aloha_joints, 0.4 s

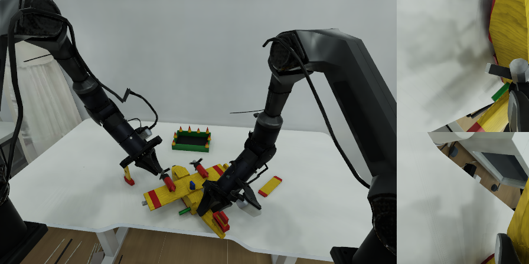R joints 25 140 -54 76 47 99, 180 -39 43, -40 58 -71, -41 58 71, 30. L joints -10 121 -50 -66 41 41, 272 115 95, -10 -61 -79, 15 -79 59, 7. Camera -175 -57 511, 85 9 -52, 11 -99 0
[-0.168, 2.111, -0.864, -1.144, 0.719, 0.711, 0.07, 0.441, 2.447, -0.936, 1.320, 0.813, 1.724, 0.30]

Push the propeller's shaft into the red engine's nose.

[-0.184, 2.104, -0.844, -1.171, 0.709, 0.725, 0.00, 0.441, 2.447, -0.936, 1.320, 0.813, 1.724, 0.00]
